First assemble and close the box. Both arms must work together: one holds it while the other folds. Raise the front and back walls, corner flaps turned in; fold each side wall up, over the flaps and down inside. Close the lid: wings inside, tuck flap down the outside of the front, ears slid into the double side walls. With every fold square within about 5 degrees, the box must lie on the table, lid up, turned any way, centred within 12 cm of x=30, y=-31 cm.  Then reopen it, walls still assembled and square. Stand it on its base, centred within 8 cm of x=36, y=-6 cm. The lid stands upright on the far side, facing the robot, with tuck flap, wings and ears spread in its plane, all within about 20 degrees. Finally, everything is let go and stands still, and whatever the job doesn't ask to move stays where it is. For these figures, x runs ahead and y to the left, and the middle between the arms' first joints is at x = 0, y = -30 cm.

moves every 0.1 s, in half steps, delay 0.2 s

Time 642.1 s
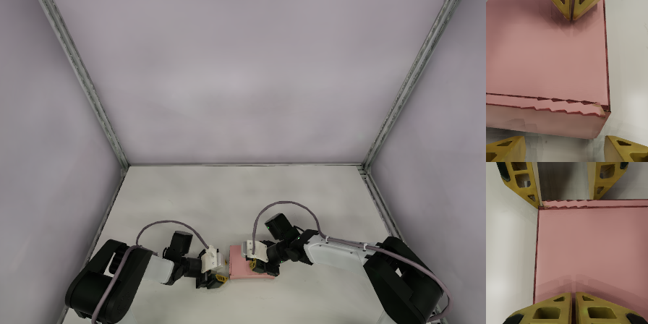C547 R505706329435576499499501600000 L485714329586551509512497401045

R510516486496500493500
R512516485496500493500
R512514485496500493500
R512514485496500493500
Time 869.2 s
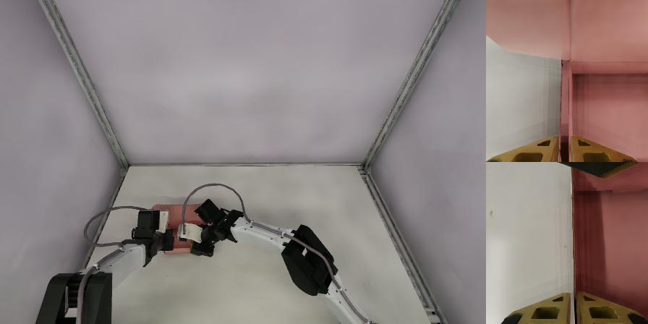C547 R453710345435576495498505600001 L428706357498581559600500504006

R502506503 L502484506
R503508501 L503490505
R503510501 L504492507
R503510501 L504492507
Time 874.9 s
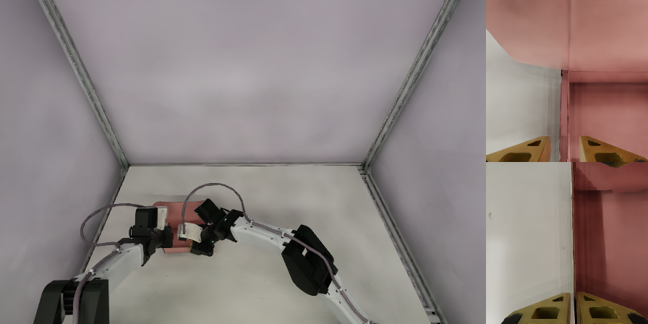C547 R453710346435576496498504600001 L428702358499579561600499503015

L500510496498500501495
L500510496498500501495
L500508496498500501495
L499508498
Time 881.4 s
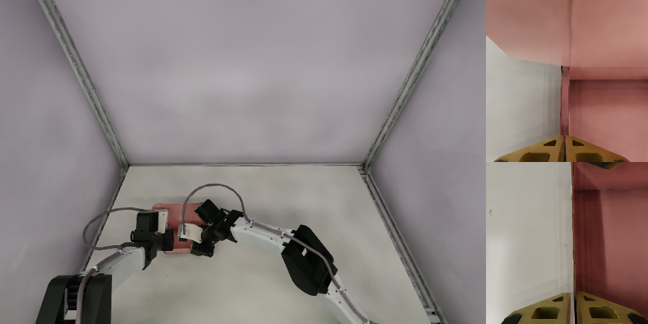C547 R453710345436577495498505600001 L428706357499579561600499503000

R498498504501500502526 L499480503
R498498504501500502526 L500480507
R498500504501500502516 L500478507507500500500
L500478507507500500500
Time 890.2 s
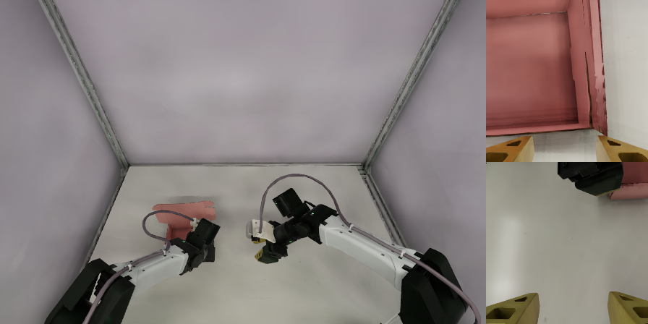C547 R508681332434575497497502600040 L462709347496585552600504502035

R502510499 L516468532516498495500
R502510499 L508484516511498498500
R501510497 L504490509
R501510497 L504494507
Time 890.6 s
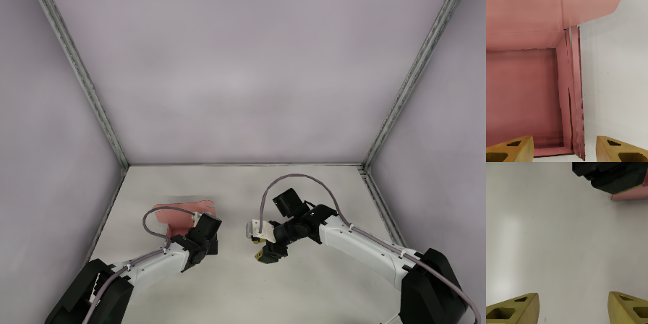C547 R508682332434575497497502600040 L465704353498581558600500504035

R501510497 L503494505
R502510499 L502496503
R501510497 L502496503
R501508497 L502496503
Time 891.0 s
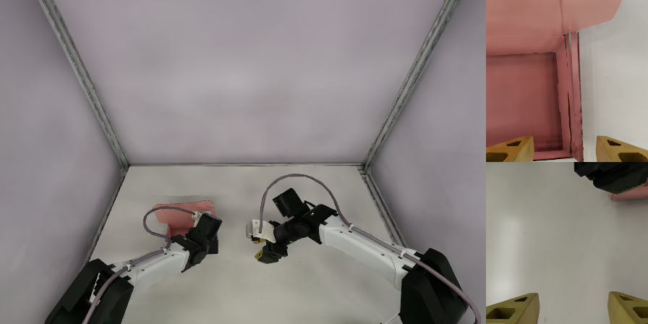C547 R508682332434575496497502600040 L465703353498580560600500504035

R501508497 L502496503
R502508499 L502496503
R500508500 L505508518502494499500
R500508500 L508516531502488499500
R500508500 L508518531500488500500
R500508500 L504518528502492499500
R500508500 L501514523503494498500
R500508500 L498516523
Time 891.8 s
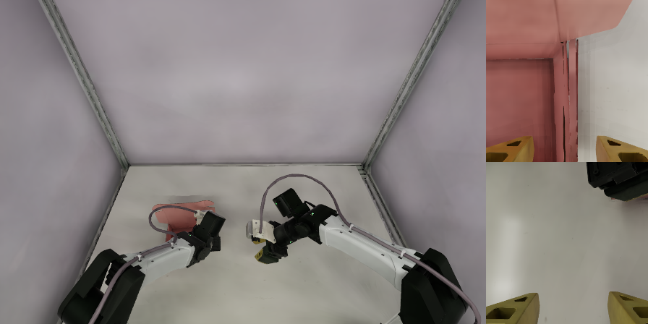C547 R508682332434575496497502600040 L466706356495581559600500508035

R500508500 L497512521
R500508500 L499508520502498499495
R500508500 L497506521502498499495
R500508500 L494510520502498499495
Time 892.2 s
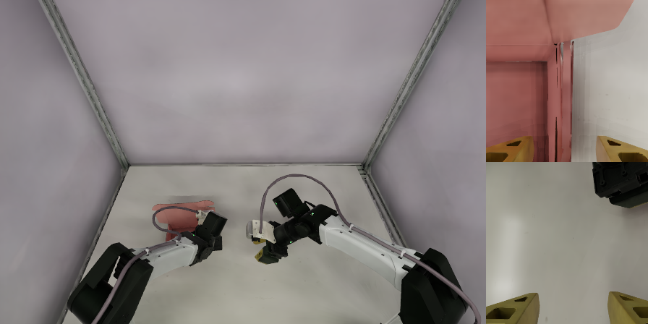C547 R508682332434575496497502600040 L467709358495580559600500509035

R500508500 L492510517
R500508500 L493510514500500500495
R500508500 L494508513500500500495
R500506500 L494508513500500500495
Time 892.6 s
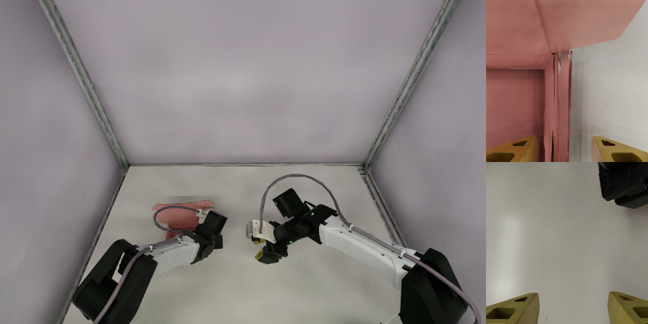C547 R508682332434575496497502600040 L467710360495580560600499510030

R500506500 L495506510500502500495
R500506500 L494504509500502500495
R500504500 L495502508500502500495
R500504500 L494504506498502501495
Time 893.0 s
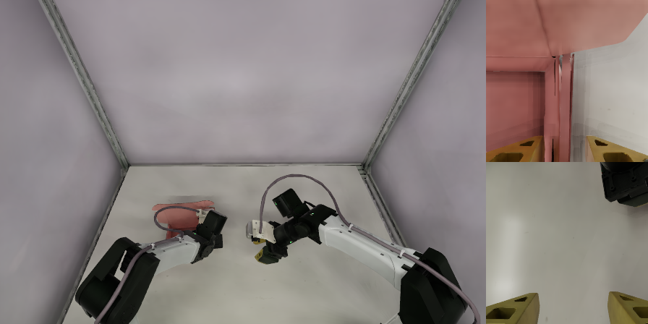C547 R508682332434575496497502600040 L466711361494580560599499511022

R500504500 L495504503498502501495
R500504500 L495504503498502501495
R500504500 L495504503498502501495
L495504503498502501495
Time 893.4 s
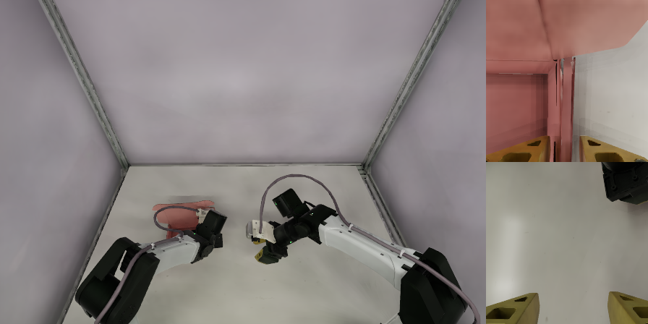C547 R508682332434575496497502600040 L466711361494579560599499511015

L495504503498502501495
L495504503498502501495
L497504502498502501495
L501504502498502501495
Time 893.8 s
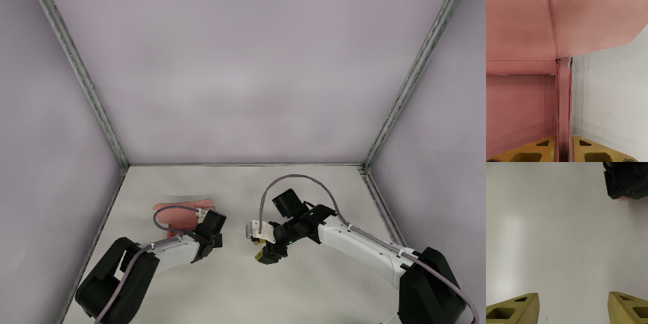C547 R508682332434575496497503600040 L466711362494579561599499511007

L502504499498502501495
L502504499497502499509
hold
hold
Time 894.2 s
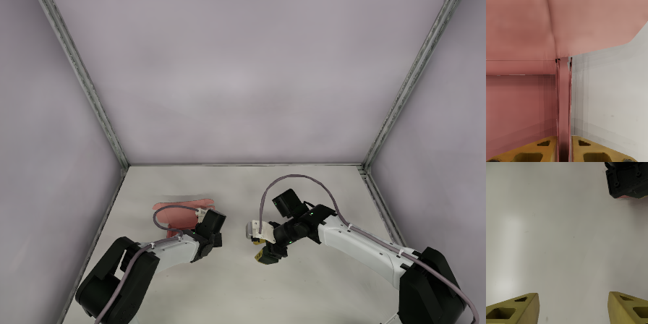C547 R508682332434575496497503600040 L466711362494579561599499511006

hold
L502504499
L502504499
L501504497
L501504497
L501504497
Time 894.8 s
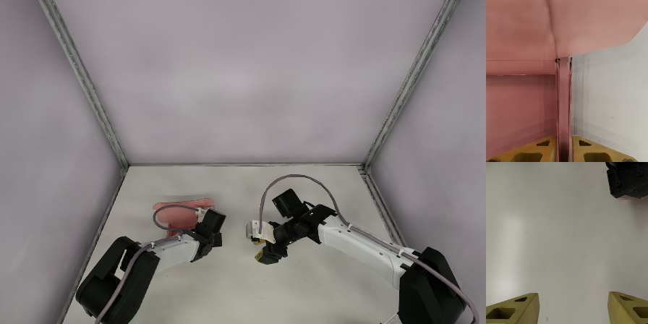C547 R508682332434575495497503600040 L466711362494579561599499511007

L502504496
L502504496
L502504496
L502504496
L502504496
L501504497
L501504497
L501502497
L500504496
L500504496
L500504496
L500504496
L500504496
L500504496
L501504497
L500504496
L500502496498500501516
L500502496498500501516
L498502497498500501510
L498502497
L496502498
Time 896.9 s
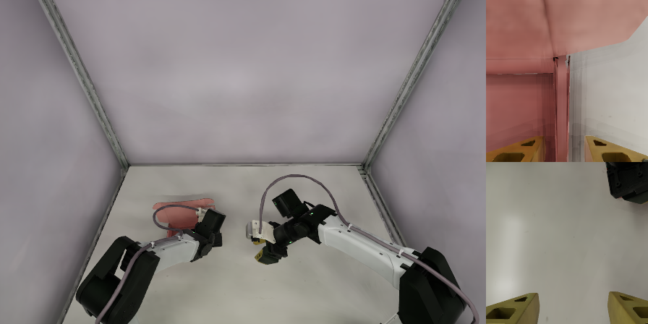C547 R508682332434575495497503600040 L466711362495580560600498510021

L496500498
L496492498499496503500
L496482498499494503500
L497470495501494502500
L497460492502494503500
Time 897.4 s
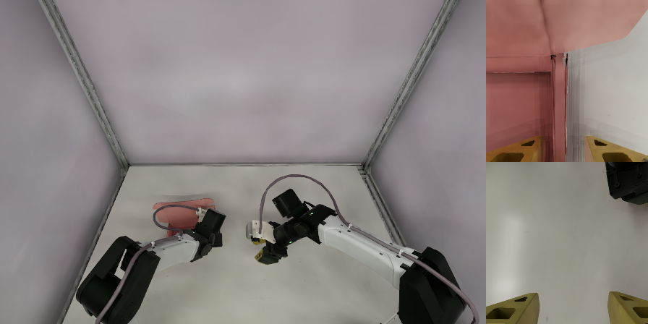C547 R508682332434575495497503600040 L466711362496580560600498509022

L496454491504494502500
L494446494506494501500
L496446498507494500500
L497452499507494500500
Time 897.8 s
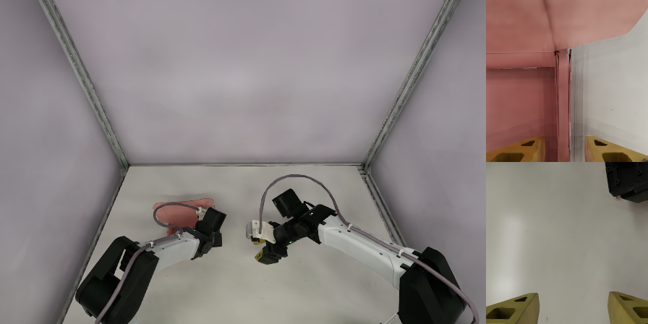C547 R508682332434575495497503600040 L466710361494582557600500509022

L496462498507494500500
L496466498507494500500
L497466499507494500500
L497466499509494499500
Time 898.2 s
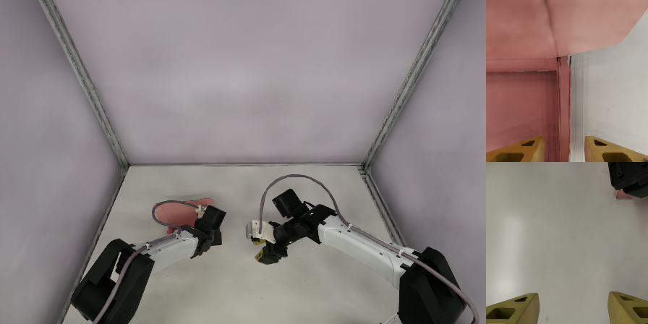C547 R508682332434575495497503600040 L466708361494582557600500509022

L498466501509494499500
L498466501509494499500
L498466501509494499500
L498466501509494499500
L498466501509494499500
L498464501509494499500
L498470501509494499500
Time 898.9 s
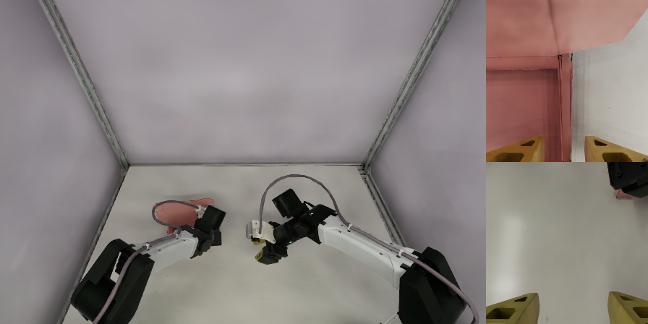C547 R508682332434575495497503600040 L466708361494582557600501509022

L499480503506496501500
L498490501
L498492501
L498492501
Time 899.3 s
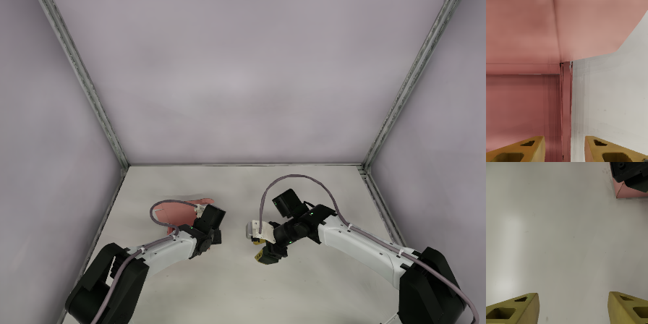C547 R508682332434575495497503600040 L466704361494581559599499511022

L498494501
L498494501
L498492501
L498492501
L498494501
L498492501
L498492501
L498492501
L498492501
L498492501
L499494503503498501495
L499494503503498501495
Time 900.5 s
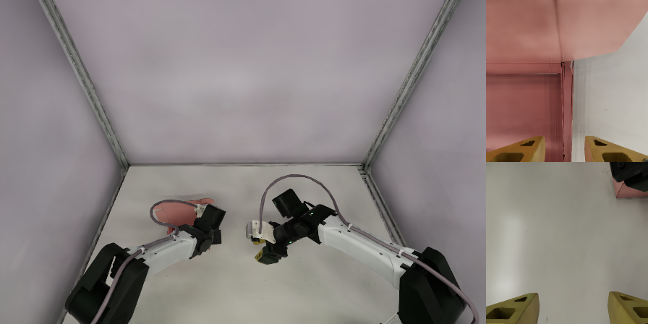C547 R508682332434575495497503600040 L466704361494581559599500511022

L499494503502498499494
L501494502502500499494
L501496502502500499494
L501496502502500499495
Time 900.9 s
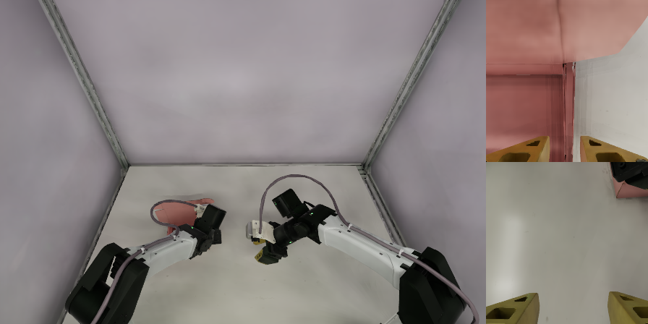C547 R508682332434575495497503600040 L465704361493580559599500512015

L501496502502500499495
L500496500502500499495
L500496500502500499495
hold
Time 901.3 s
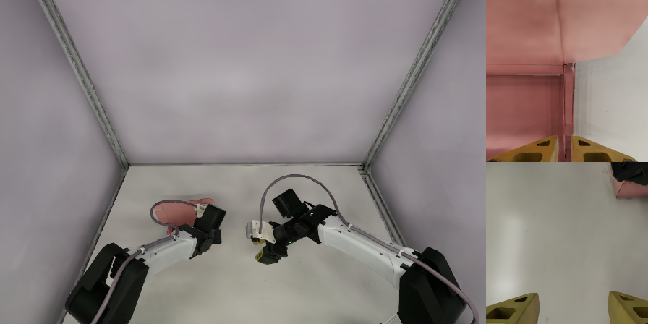C547 R508682332434575495497503600040 L465704361493580559599500512006

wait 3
L503506501500500500507
L504512500
L503516501
L503520501
L500524500
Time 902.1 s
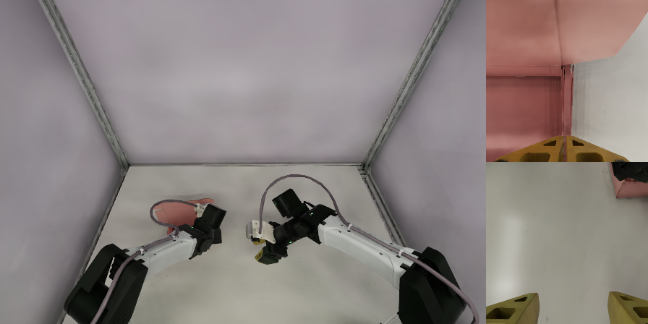C547 R508682332434575495497503600040 L466703361493580560599499512000

L502526499
L500530496
L499534491
L497534492
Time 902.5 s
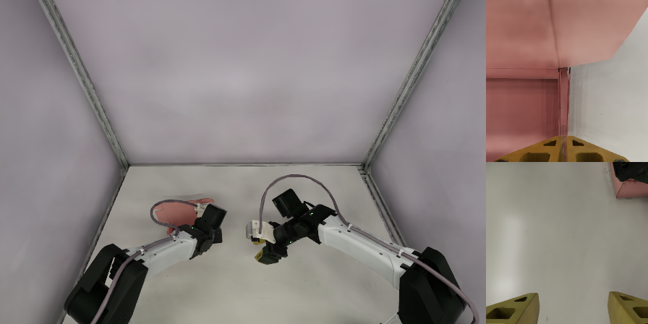C547 R508682332434575495497503600040 L466703361494579561599499512000

L498530494
L498528497
L497528495
L497528495
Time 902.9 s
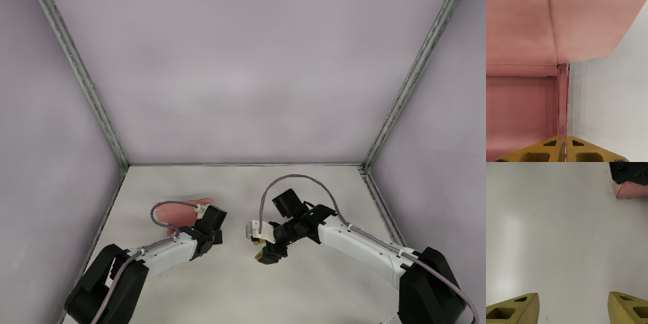C547 R508682332434575495497503600040 L466704361494579561599498512000

L497528495
L497528495
L497530495
L497528495
L497528495
L497528495
L497528495
L497528495
L497528495
L498522497
L499512498
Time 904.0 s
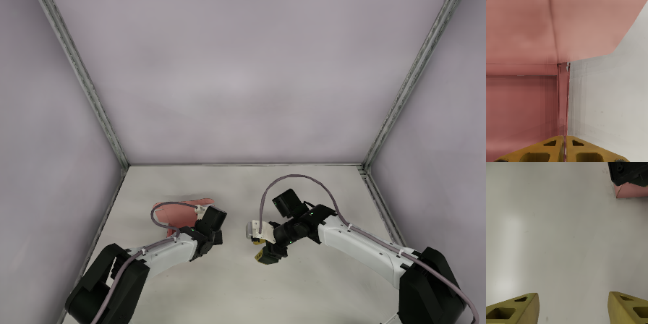C547 R508682332434575495497503600040 L466704361494579561599498512000

L500506500
L499506498
L499506498
L499508498
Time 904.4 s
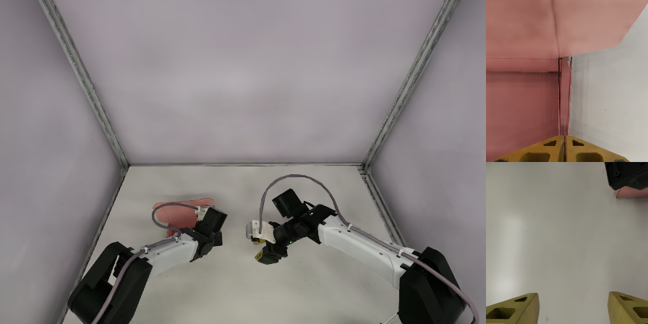C547 R508682332434575495497503600040 L466706361493579560599499512000

L499508498
L499508498
L499508498
L499508498
L499506498
L498506497
L498506497
L498506497
L498508494
L498510494
L497510492
L496510491
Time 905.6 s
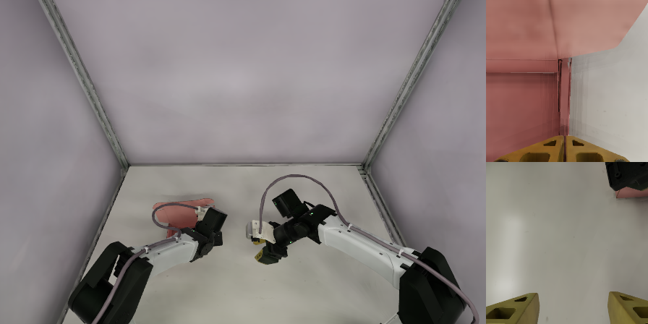C547 R508682332434575495497503600040 L466706361494579561599499512000

L496512491
L496510491
L496510491
L496510491
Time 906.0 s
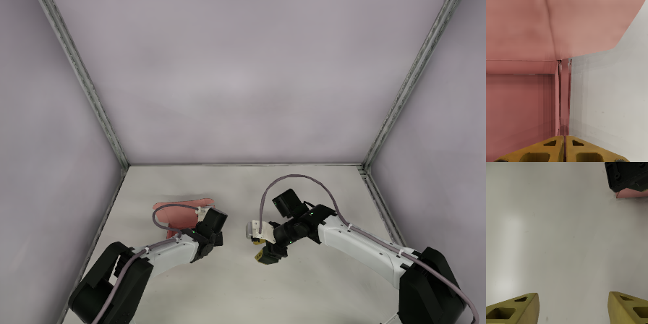C547 R508683332434575495497503600040 L467706361494578562599498512000

L495512489
L495510489
L496510491
L495510492
L495510492
L495510489
L495510489
L496510491
L496510491
L496510491
L495510492
L496510491
L496510491
L496510491
L496510491
L496510491
L495510492
L495510492
L495510492
L496510491
L496510491
L494510490
L492510491
L492510491
L491508489
L491508489
L491508489
L491510489
L491508489
L491508489
L491508489
L491508489
L491508489
L491508489
L489506490
L489504490
L489504490
L491504489
L491504489
L491504489
L491504489
L491504489
L491504489
L491504489
L491504489
L491504489
L490504488
L488502489
L488502489
L490502488
L490502488
L490502488
L490502488
L490504488
L490502488
L490502488
L490502488
L490502488
L488502489
L487502487
L487502487
L487504487
L487502487494502502500
L487502487494502502500
L487502487494502502500
L487502487494502502500
L487502487494502502500
L487502487494502502500
L491502489
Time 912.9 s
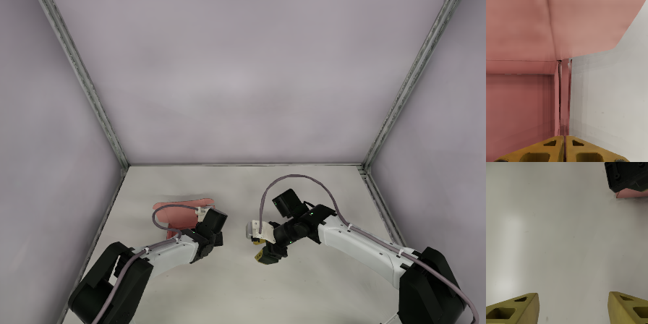C547 R508683332434575495497503600040 L466706361494578562599498512000

L497502492
L498502494
L498502494
L498502494
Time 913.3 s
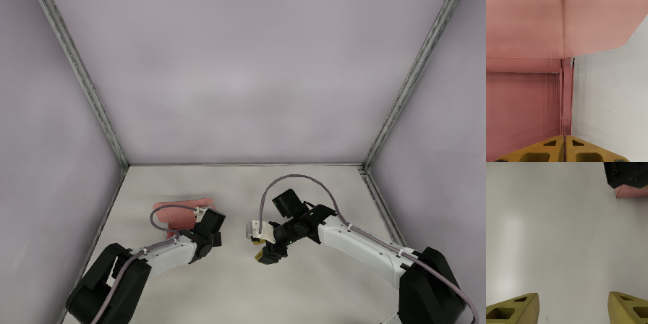C547 R508683332434575495497503600040 L465706360494578562599498513000

L498500494
L498502494
L498502494
L500502496
L500502496
L500502496
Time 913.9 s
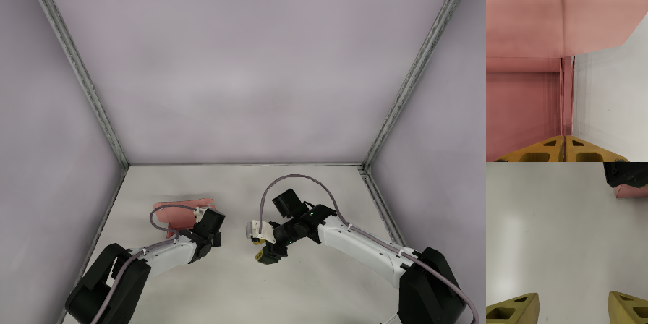C547 R508683332434575495497503600040 L465706360494579561599498512000

L500502496
L500502496
L500502496
L500502496
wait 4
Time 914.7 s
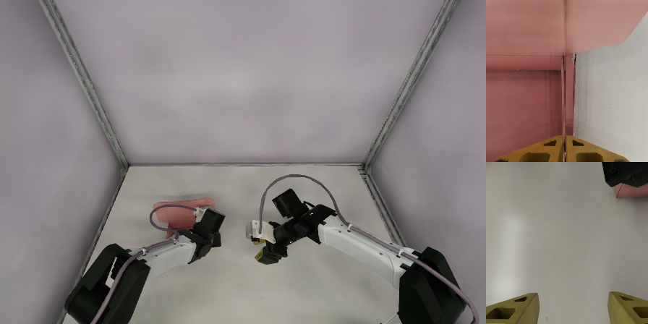C547 R508683332434575495497503600040 L465706360494579561599499512000

L500492500
L502482499
L503470501
L509456506
L514452515
L521446525511500495500
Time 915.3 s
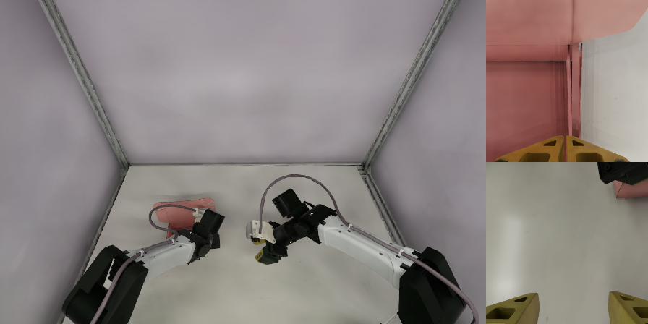C547 R508683332434575495497503600040 L464707357492582557599501512000

L524442537521498491500
L525440543524498489500
L525442546526498488500
L526442548526498488500
